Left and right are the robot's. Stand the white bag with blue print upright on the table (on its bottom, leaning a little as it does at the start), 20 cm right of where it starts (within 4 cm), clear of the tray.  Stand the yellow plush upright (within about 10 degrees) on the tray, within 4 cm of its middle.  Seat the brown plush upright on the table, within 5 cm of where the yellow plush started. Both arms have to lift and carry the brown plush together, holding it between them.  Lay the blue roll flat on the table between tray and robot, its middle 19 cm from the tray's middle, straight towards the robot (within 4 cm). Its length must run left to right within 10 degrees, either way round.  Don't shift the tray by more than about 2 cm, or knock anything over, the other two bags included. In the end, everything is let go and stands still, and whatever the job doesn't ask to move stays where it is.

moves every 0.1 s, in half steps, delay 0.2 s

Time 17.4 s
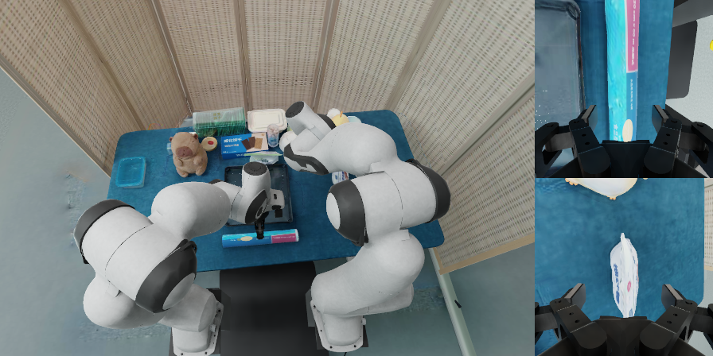C562 R559746397548588496587452487085e554627302 L489765334500597477509477403062e444623276

R547430619504514541500 L441358533503502486500
R554456631504516547500 L421380549503502484500
R553494643504516549500 L402418565504502482500
R548522653504516549500 L389446576504504482500
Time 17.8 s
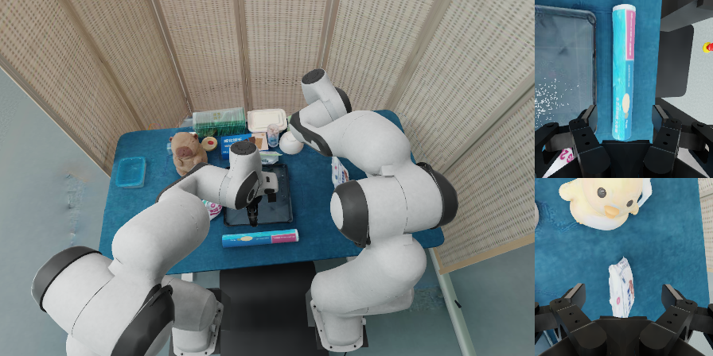C562 R563730411534594498592466479085e557627302 L484742340504598480511480403062e437622258

R541540646502512542500 L384472584502504482500
R534548640503508536500 L384488586501504484500
R524542617501506528500 L385496590501506484500
R515534598502504522500 L389502596503506484500
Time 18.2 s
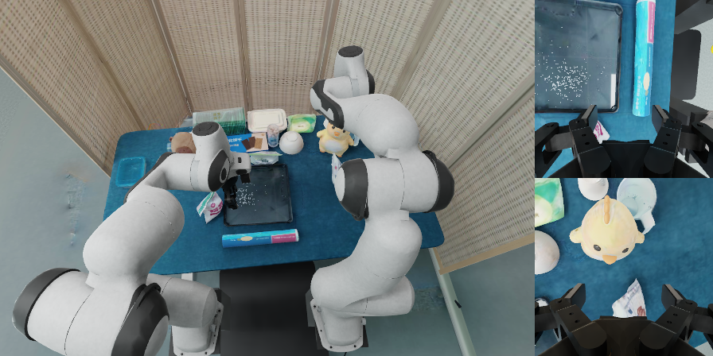C562 R571730430513599499594487470085e561634315 L467733352513598485511484402062e434623255

R508520571501502516500 L390504602504506482500
R503510553499500514500 L390506606506506482500
R499500532499498512500 L390506610506506482500
R496496520499496510500 L391506613506504482500
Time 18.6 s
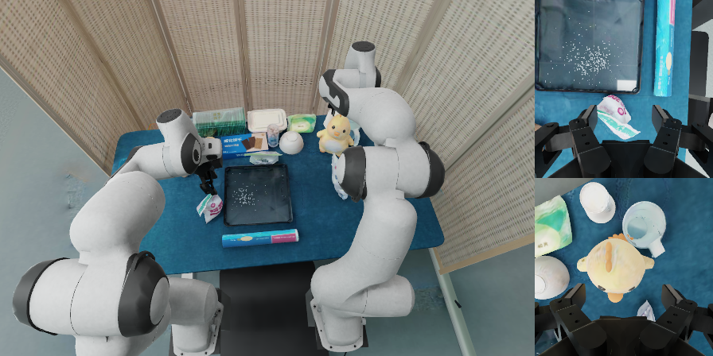C562 R575737443505600500594496466085e564642326 L448732365520597488511486402062e433622263

R497494510499496508500 L395506615506504480500
R495494506499496508500 L399506615506504478500
R496496504497498508500 L399506615506504476500
R496496504497498506500 L399508615506504476500
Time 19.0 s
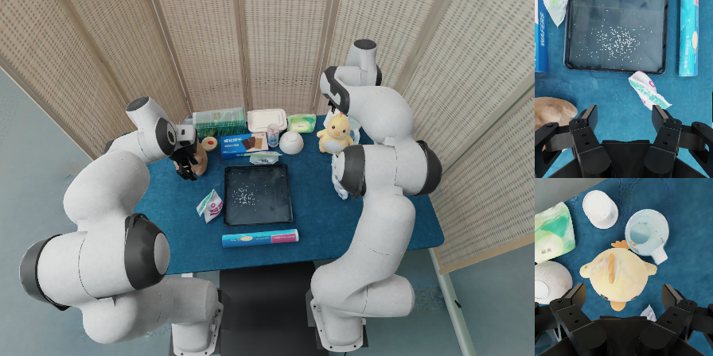C562 R575737445503600501594497466085e565644329 L429732380525597493511490401062e431623276

R496496504497498506500 L397510615506506476500
R496498504499498506500 L397514615506506474500
R496498504499498506500 L399522617509506473500
R496498502499498506500 L399528619509506473500
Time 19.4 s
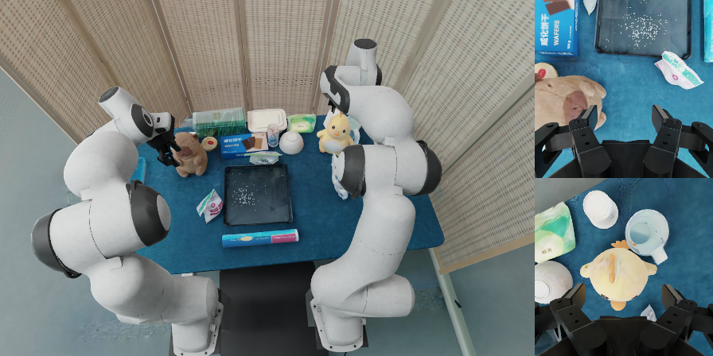C562 R575737445503600500594497466085e565644329 L412733395532595498511494401062e427626292

R496498502499498506500 L408532610508506475500
R496498502499498506500 L418532603508506475500
R496498502499498506500 L438526587508506477500
R496498502499498506500 L453520576508506479500
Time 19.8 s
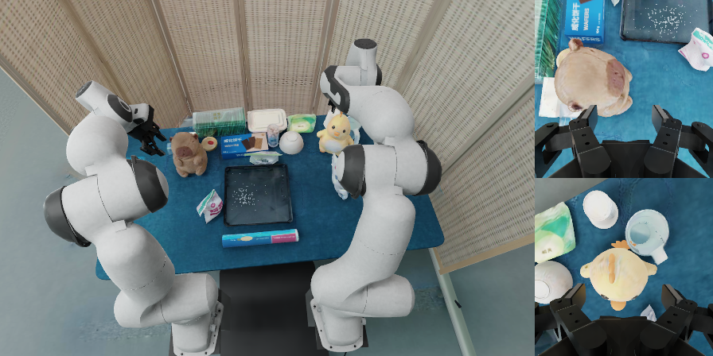C562 R575737445503600500594497466085e565644329 L395737408540592502512497401062e421634308

R498498502499496506500 L473512558508508483500
L486504547507508485500
L501498534507508487500
L508494525505506486500
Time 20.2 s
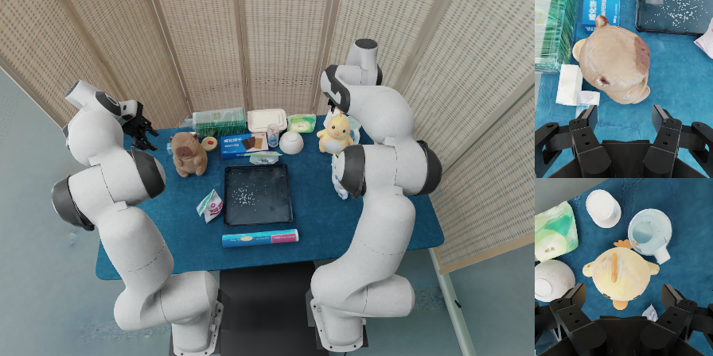C562 R575737445501600501594499467085e565644329 L385741417545589503512498401062e415642318

L512492517505506488500
L515492513505506488500
L515492511505506488500
L515494509505506488500
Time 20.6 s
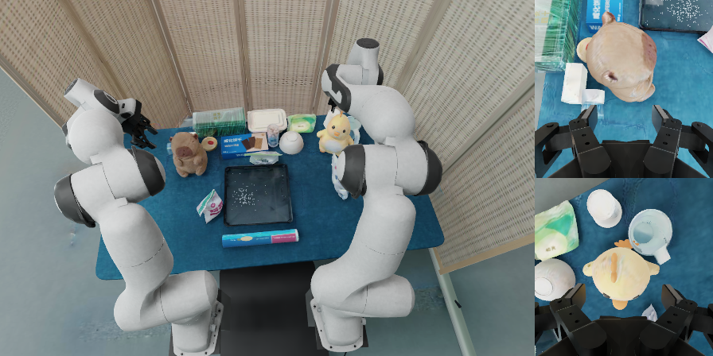C562 R575736446500600500595500468085e565644329 L384741419545589503511498401062e414644320

L515494509505506488500
L515496509505506488500
L515496509505506488500
L515496509505506488500
L511496509505504490500
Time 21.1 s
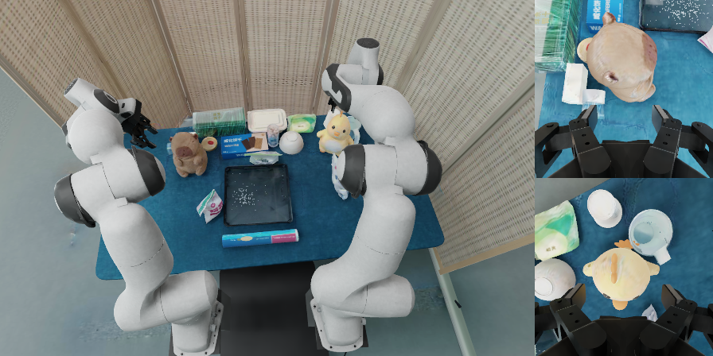C562 R575736446500600500595500468085e565645329 L384741419546589503511498401062e414645320

L505498507503502494500
L502498504
hold
L502496502
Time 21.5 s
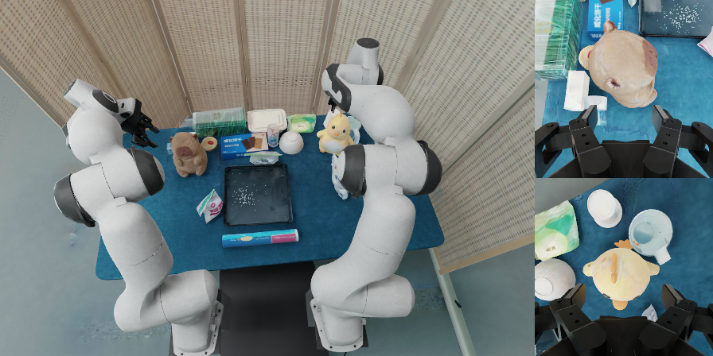C562 R575736446500600500595500468085e565645329 L386741420549587504509500400062e413645321

L502496500
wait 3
R498510504500502500500
R495522506500504500500
R495540508
R495552510
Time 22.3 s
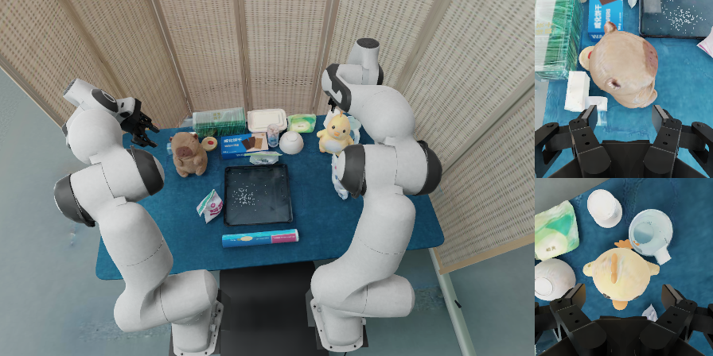C562 R575737446500600500595500468085e565645329 L386741420549587504509500400062e413646321

R495552512502506498500
R497548514504506498500
R497540514504506498500
R497532512506506499500
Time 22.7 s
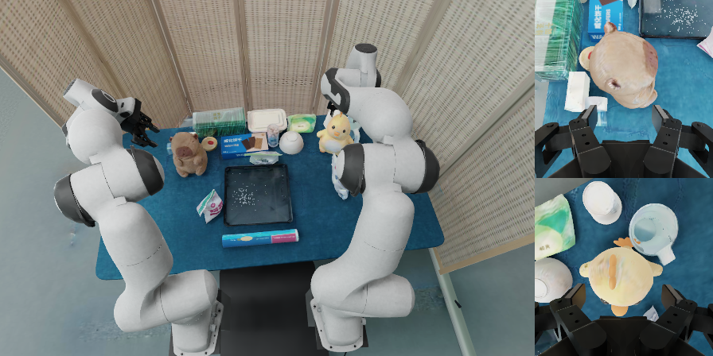C562 R575743445499600498595500467085e566647331 L386741420549587504509500400062e413646321

R497526512506504499500
R497524510506504499500
R497518508506504499500
R497518508506504499500
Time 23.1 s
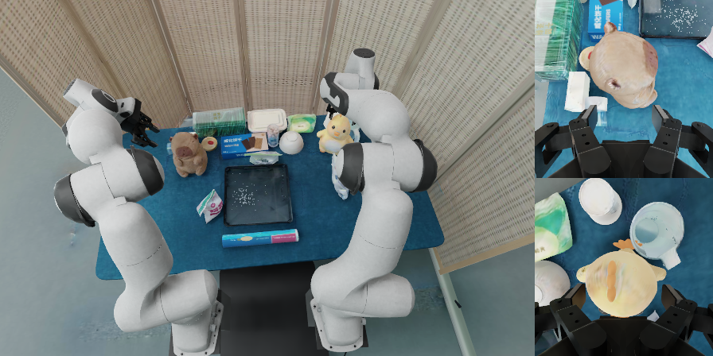C562 R575748446499600497594500467085e566649333 L386741420549587504509500400062e413646321

R497520508506504499500
R495520506504504498500
R495516506504504498500
R497512506504504496500
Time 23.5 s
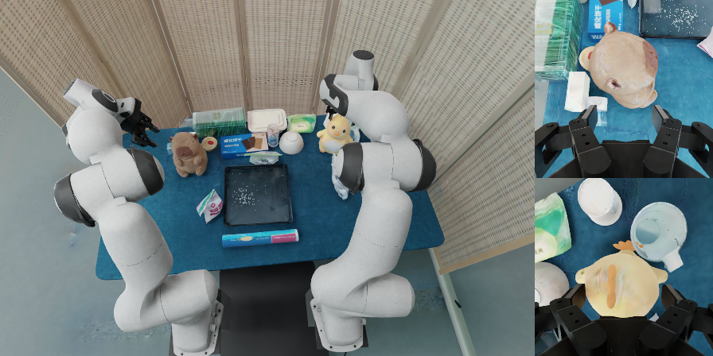C562 R575750446499600498594500467085e566649334 L386741420549587504509500400062e413646321

R497510506506504497500
R497510506506504497500
R497508506506504497500
R498508504504504496500
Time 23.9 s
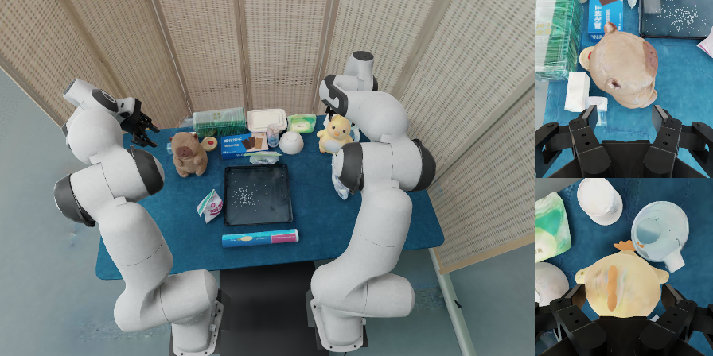C562 R574750446499600498594500467085e566650334 L386741420549587504509500400062e413646321

R498508504504504496500
R498508502504504498500
R500506500
R500504500
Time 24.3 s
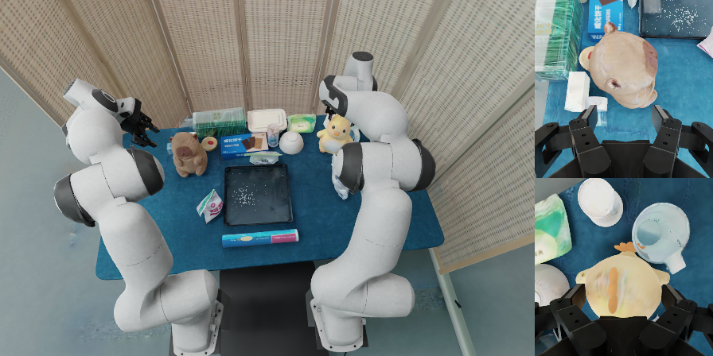C562 R574751447499600498594500467085e566650334 L386741420549587504509500400062e413646321

R500504500
R500504500
R500504498
R500504498
R500504498
R500504498
R500504498
R498504498
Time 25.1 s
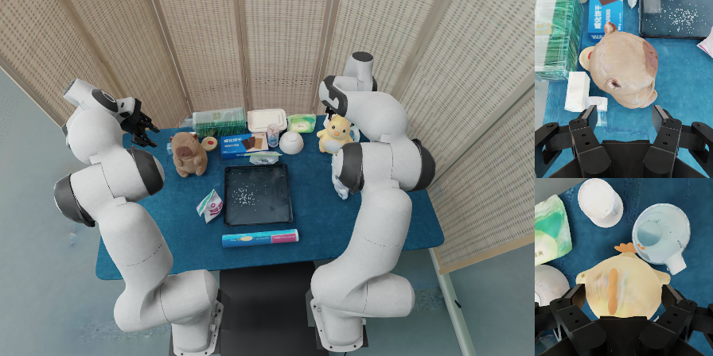C562 R574751447499600499594500466085e566650334 L386740421549587504509500400062e413646321

R498502496
R499502494
R499500494
R499500494
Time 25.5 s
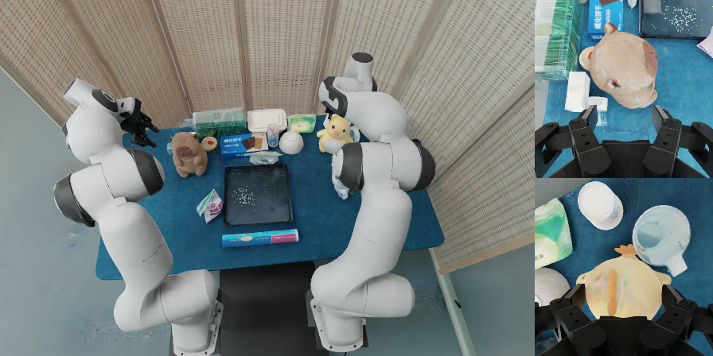C562 R574751448499600500594501465085e566650334 L386740421549587504509500400062e413645321

R499500494
R499500494
R499500494
R499500494
R500500496
R500500496
R500500496
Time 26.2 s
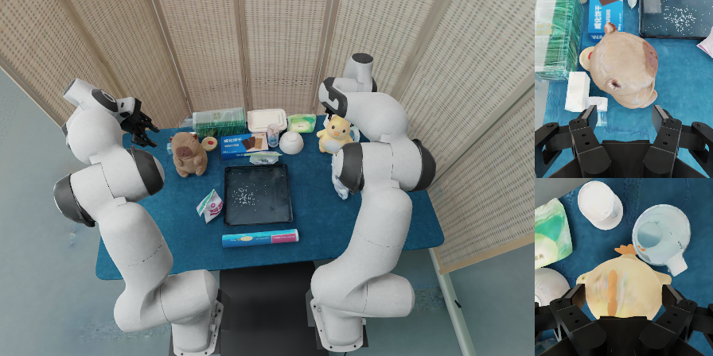C562 R574752447499600500594501465085e566650334 L386740421549587504509500400062e413645321

R500500496
R500500496498500498460
R500500496498500498460
R500500496498500498460
R500502498498500498460
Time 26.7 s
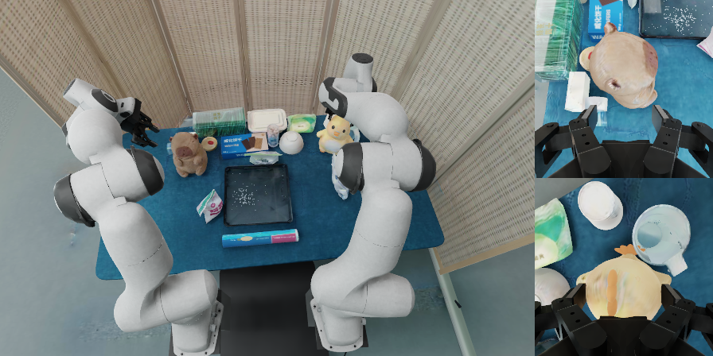C562 R574751447499600501594501465082e566649334 L386740420549587504509500400062e413645321

R500502498498500498460
R500502498498500498460
hold
hold
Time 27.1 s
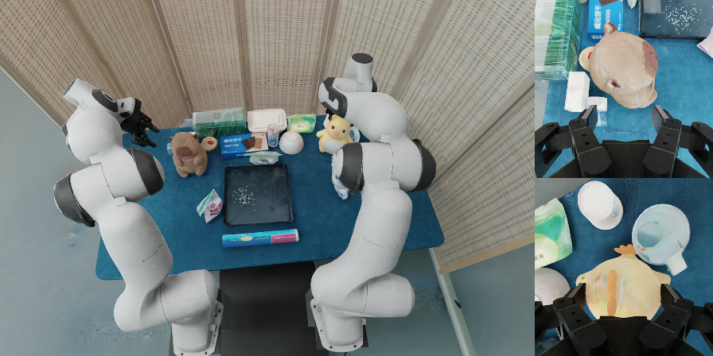C562 R574751447500600501594501465081e566649334 L386740420550587504509500400062e413645321

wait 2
R497488494
R491476489
R481452484
R476426478
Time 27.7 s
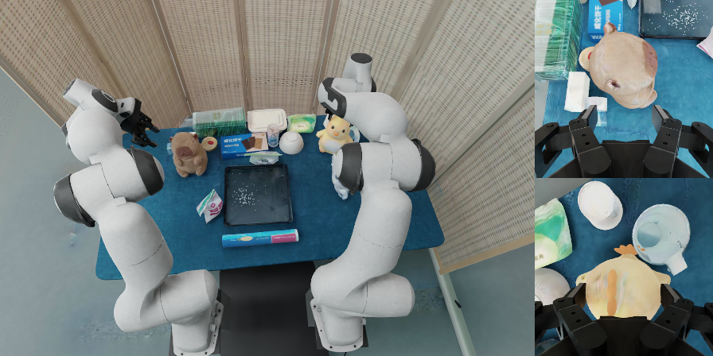C562 R574751447500600501594500465081e565649333 L386740420550587504509500400062e413645321

R474390478
R476362476
R480340476
R482328478
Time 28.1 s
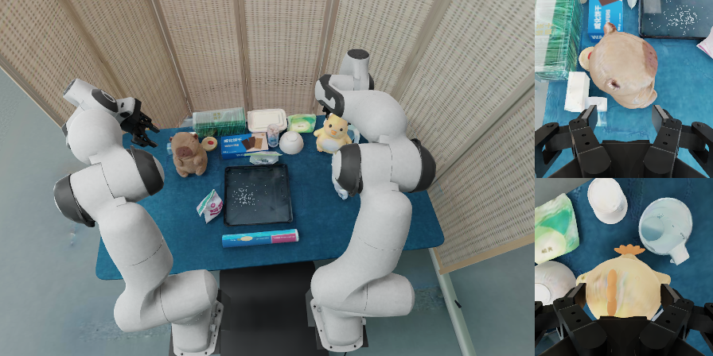C562 R570745445500600499594499465081e564646331 L386740420550587504509500400062e413645321

R474328476
R462332474
R435356460
R412378448
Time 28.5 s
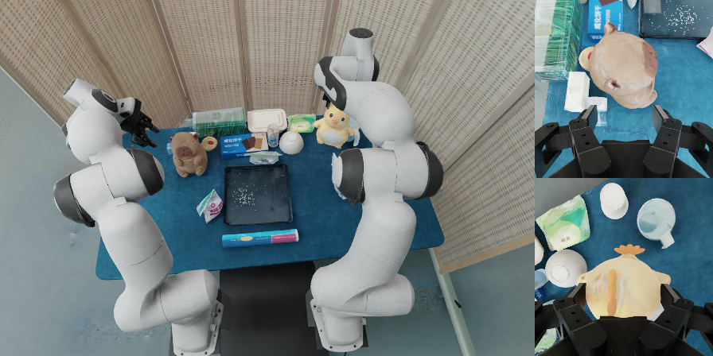C562 R567723441501600500593499465081e562639323 L386740420550587504509500400062e413645321

R392412432
R381438419
R376464406
R378476401500502502490
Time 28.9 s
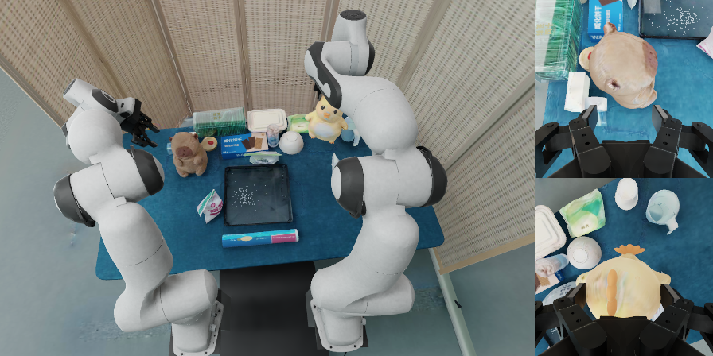C562 R554707435501600500593499464081e559633315 L386740420550587504509500400062e413645321

R380482401
R380482405
R380480409506502503490
R378480411506502505490
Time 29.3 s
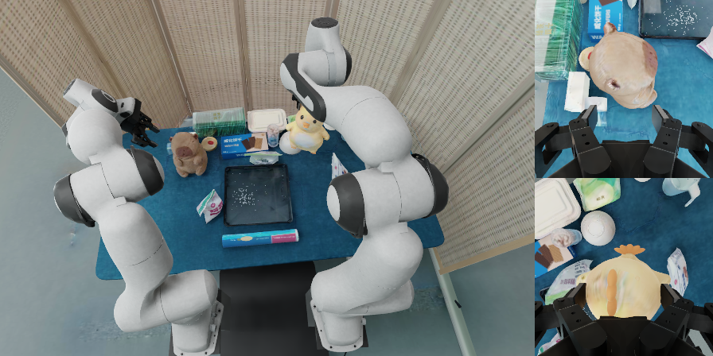C562 R534706421502600497593497464081e555629305 L386740420550587504509500400062e413645321

R377480413508502505490
R375480414507500507490
R375486416505502507490
R375492416505502509490
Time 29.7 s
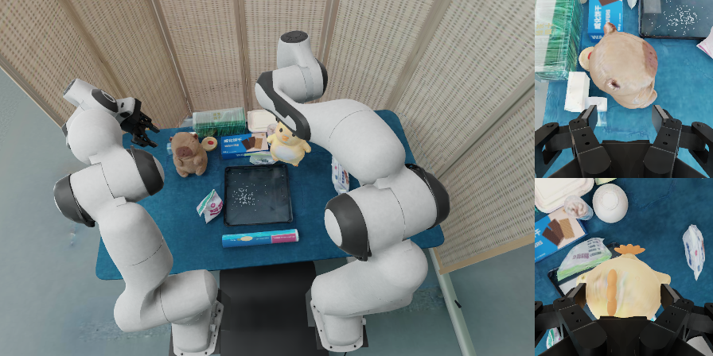C562 R515705407503600497593496463080e552625296 L386740420550587504509500400062e413645321

R382522425505502509490
R392548432505502509490
R418584452503502508490
R443608469503502508490
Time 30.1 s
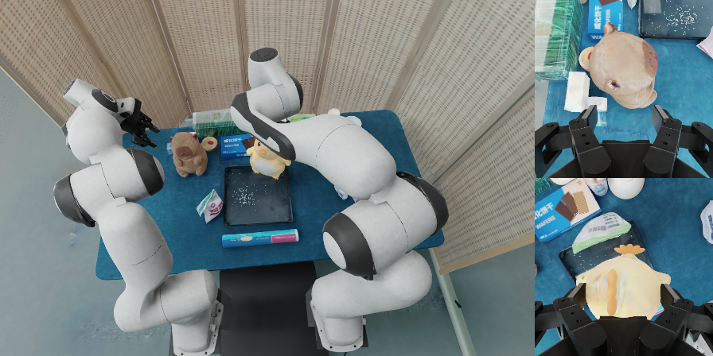C562 R497708394503600498593496463080e550624290 L386740420550587504509500400062e413645321

R465616487503502508490
R478616502503502506490
R483602511503500506490
R483588514504500504490
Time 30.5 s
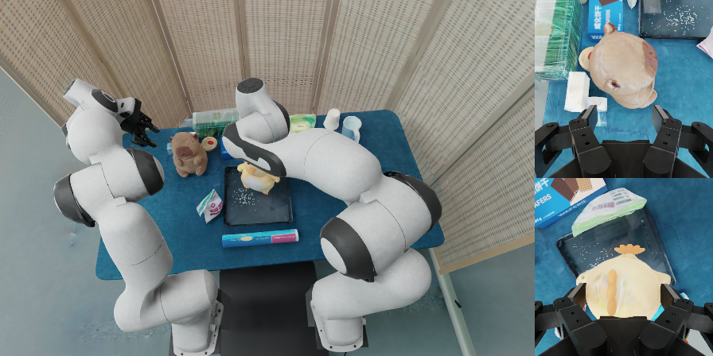C562 R489726387503600499593497462080e548625291 L386740420550587504509500400062e413645321

R482568518504500504490
R480556518506500505490
R480542520506498505490
R482534520506498505490
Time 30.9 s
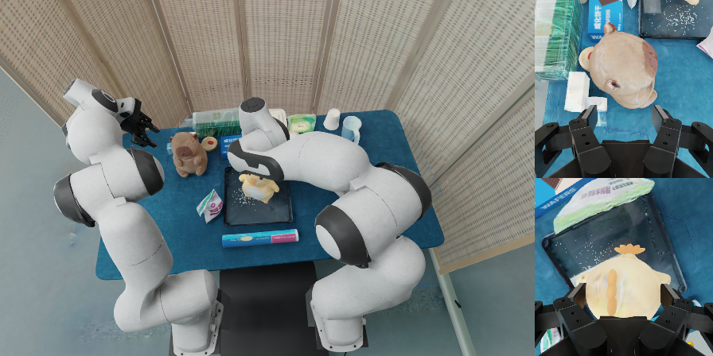C562 R489742385502600497592497462080e546626296 L386740420550587504509500400062e413645321

R482524520506498505490
R484516523506500505490
R484508523506500503490
R484502523506500503490
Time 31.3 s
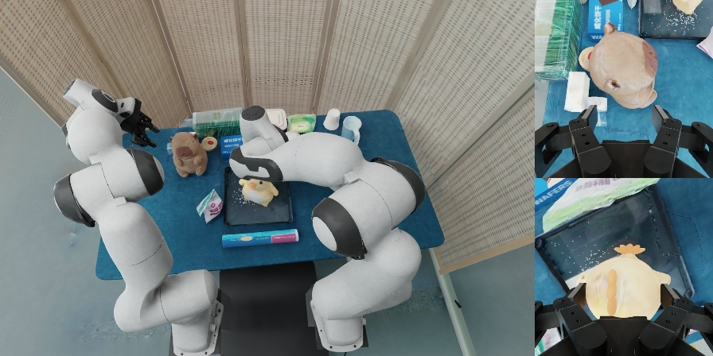C562 R489749385502600497592498462080e545628300 L386740420550587504509500400062e413645321

R484494523506500503490
R484494523506500505490
R484494523506500505490
R484494523506498505490
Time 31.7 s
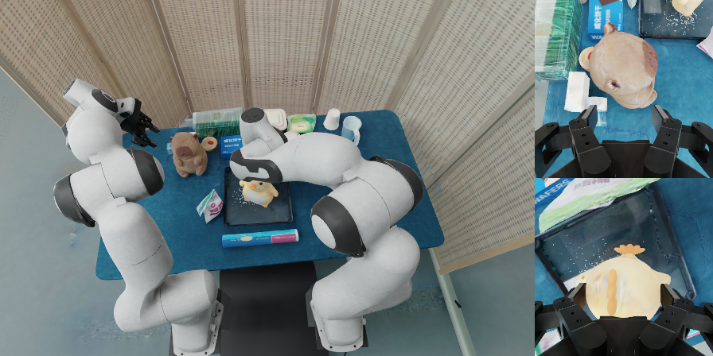C562 R489751385502600498592497462080e545628301 L386740420550587504509500400062e413645321

R484494523506498505490
R484494523506498505490
R484494523506500505490
R484494523506500505490
R488494519
R488494517
R491494515
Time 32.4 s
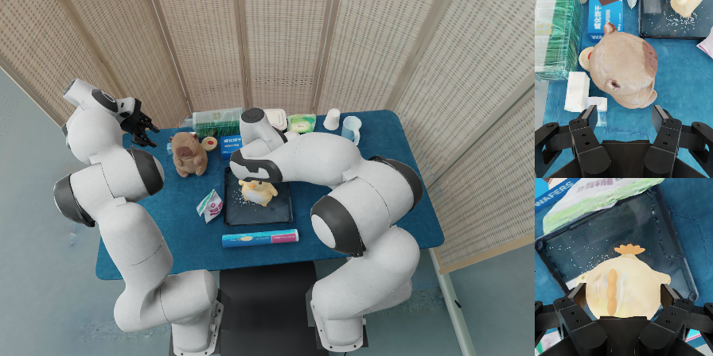C562 R488751386501600499592498462080e545628301 L386740420550587504509500400062e413645321

R491494515
R491494515502500502514
R491494515502500502505
R491494515502500502505
R491494515
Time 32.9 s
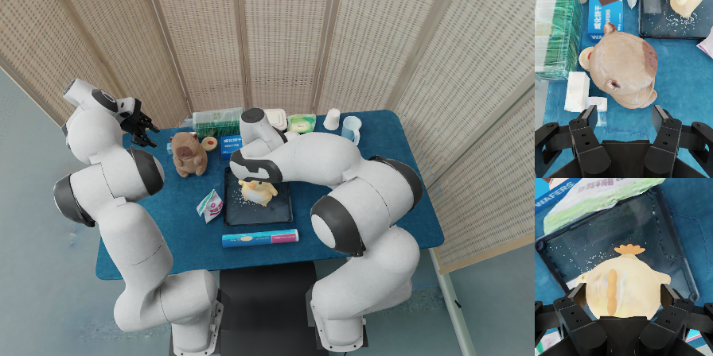C562 R488751386501600499592499462080e545628301 L386740420550587504509500400062e413645321

R491494515
R491494515
R491496513
R493498509
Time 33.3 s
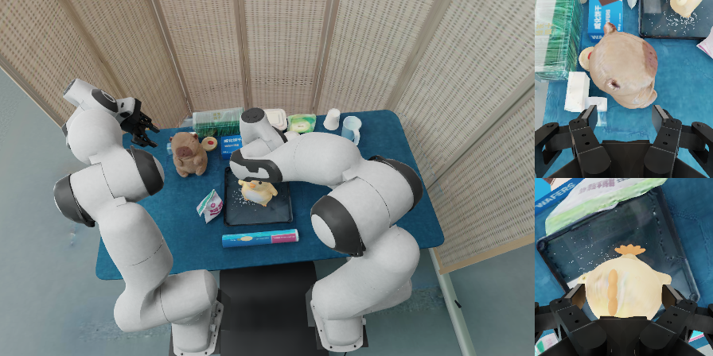C562 R488750386501600500592499462085e545628301 L386740420550587504509500400062e413645321

R495500506
hold
hold
R500488498
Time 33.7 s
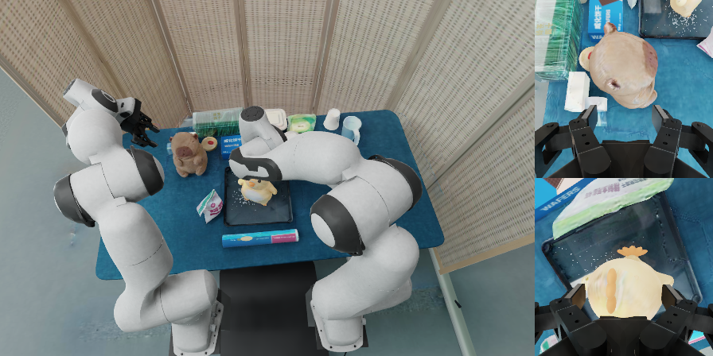C562 R487750388500600500592500462085e545628302 L386740420550587504509500400062e413645321

R502474498
R505446494
R509420489
R503390490496506502500
R493370493495512506500
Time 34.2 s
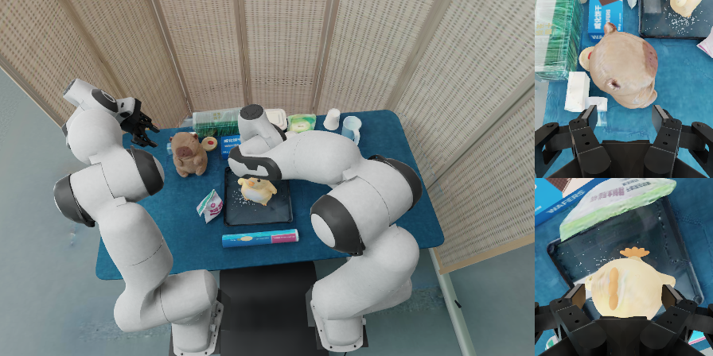C562 R486747389500600501592501462085e545628301 L386740420550587504509500400062e413645321

R454380516493530515500
R424400537490546523500
R401434555485558529500
R390460566481564532500
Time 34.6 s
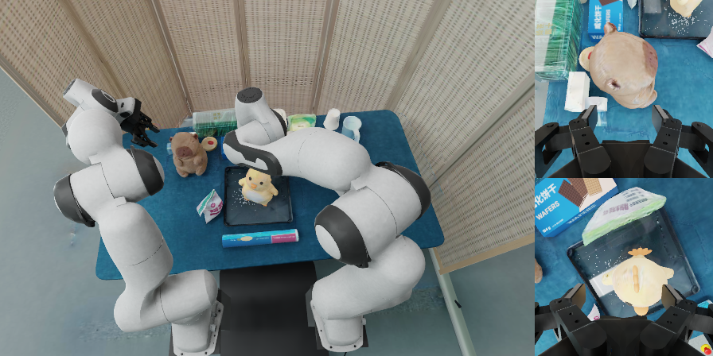C562 R483731392496600503589505454085e546627297 L386740420550587504509500400062e413645321

R387484568475568534500
R387496568471568535500
R385510570468568537500
R381520574468566537500
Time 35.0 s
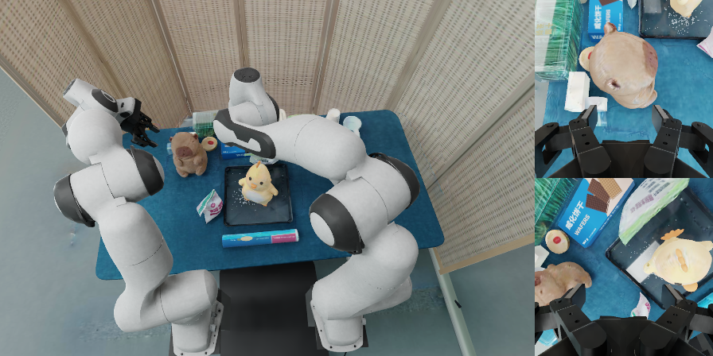C562 R469723402481598502567514427085e544630304 L386740420550587504509500400062e413645321

R376540579469564535500
R372558583469560533500
R380566578473550528500
R391568572476540524500
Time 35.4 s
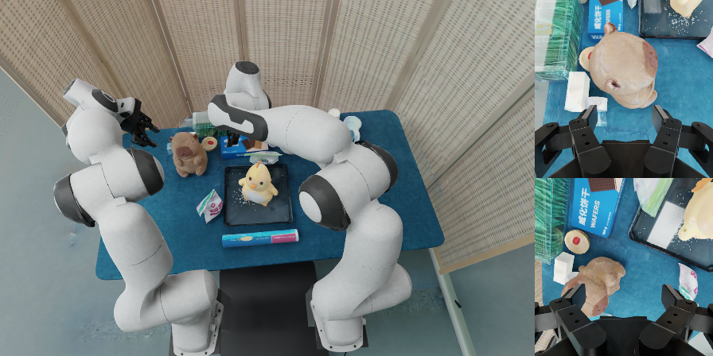C562 R454726413465594498536511407085e540638317 L386740420550587504509500400062e413645321

R410556560482530520500
R427544552486524517500
R444526539491516513500
R457512528493512509500
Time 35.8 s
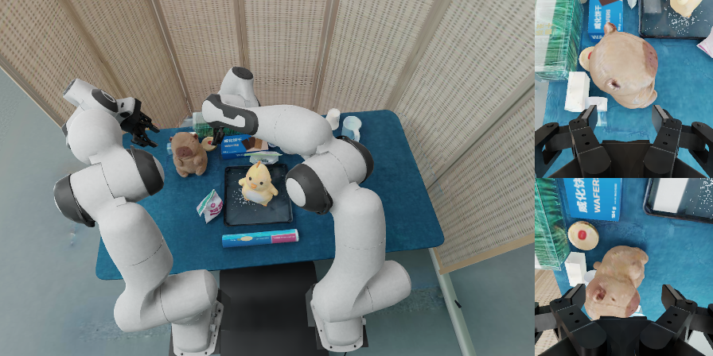C562 R440738422455589496516503401085e534650329 L386740420550587504509500400062e413645321

R470498519495508508500
R477492512497504506500
R484488505
R488490501
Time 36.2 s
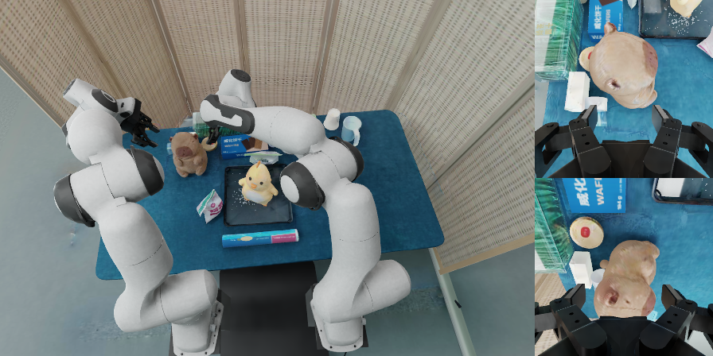C562 R436742426452588496509500400085e532656334 L386740420550587504509500400062e413645321

R488490499
R490492497
R490492497
R490492497
R490492497
R490494497
R490494497
R490494495
R490492497
R490492497
R490492497
R490492495
R490492495
R492494495
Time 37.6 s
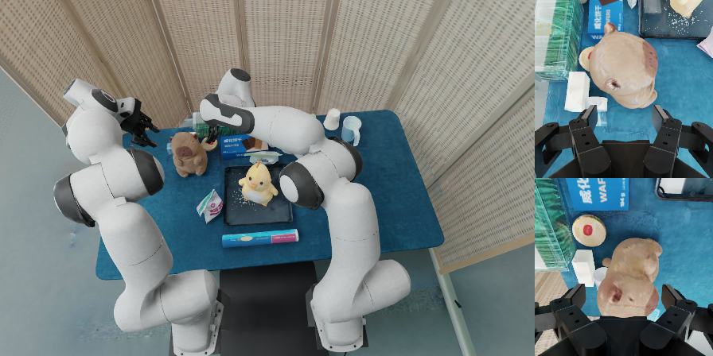C562 R435741427451587496509500400085e531657334 L386740420550587504509500400062e413645321

R494494495
R496494498
R498494498
R498496496
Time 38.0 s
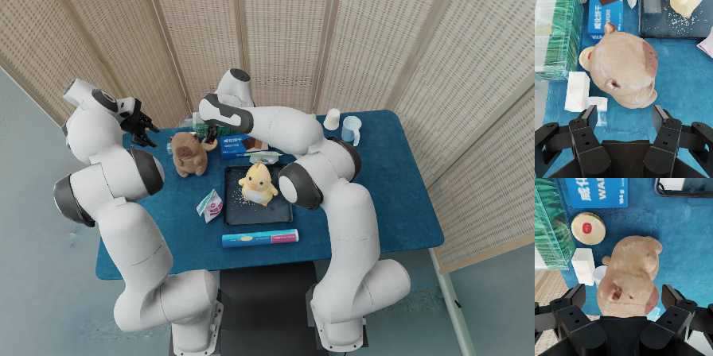C562 R434741426451587496508500400085e531657334 L386740420550587504509500400062e413645321

R500498496
R500498496
R502498496
R498514496500496500463 L504516500500500500486
R490528495500496500463 L508532501500500500486
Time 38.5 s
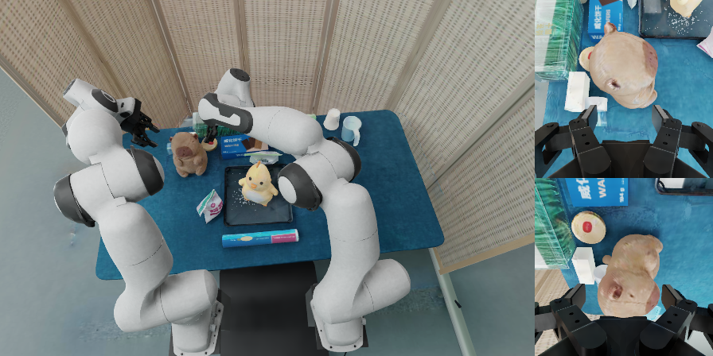C562 R434741427450587496508500400085e530657334 L386740420550587504509500400062e413645321

R481552492500496500466 L516554503500500498489
R474570494500498502476 L518572504
R472580499502498502486 L519582508
R472582503 L519586510
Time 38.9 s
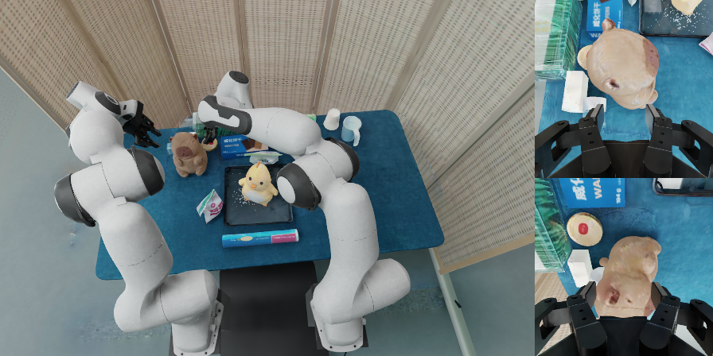C562 R433745425451587495508499400057e529658334 L387744420549587504509499400048e413646321

R463570505 L531574513
R455554506 L543562514
R445534507506498503500 L553540515
R441518507506498503500 L559522513
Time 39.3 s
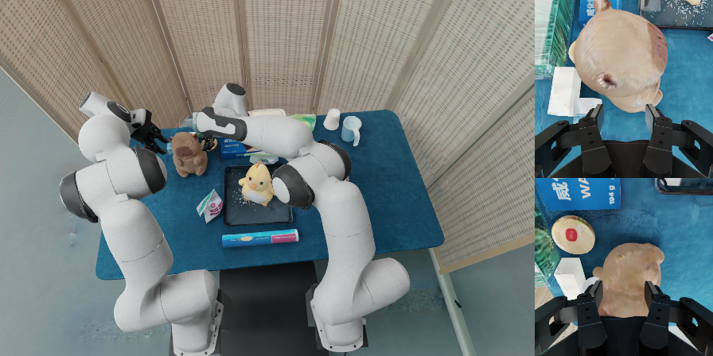C562 R429757424451587494508497400048e526664337 L390756420549587503509499400048e413649324

R443508507 L555510513
R445502505 L555504509
R448500497 L556500505
R450498493 L558496501499500492500
